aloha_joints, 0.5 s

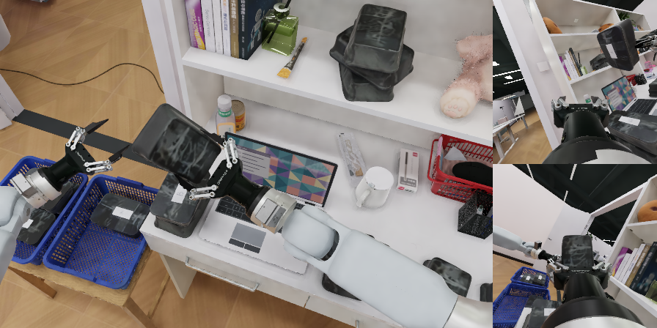R joints 1 58 -60 100 40 12 5, 503 190 372, 36 93 8, 81 -35 47, 99. L joints 75 -42 -42 -76 -36 -29 44, 574 412 269, 83 -54 12, -46 -80 -39, 82. Camera 87 -55 1003, 55 16 -82, 27 -96 0
[1.308, -0.737, -0.737, -1.322, -0.633, -0.502, 0.769, 0.80, 0.019, 1.013, -1.056, 1.744, 0.692, 0.203, 0.091, 0.97]

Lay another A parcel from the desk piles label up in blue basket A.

[1.431, -0.738, -0.803, -1.487, -0.695, -0.362, 0.729, 0.80, 0.017, 1.014, -1.054, 1.744, 0.692, 0.203, 0.092, 0.56]
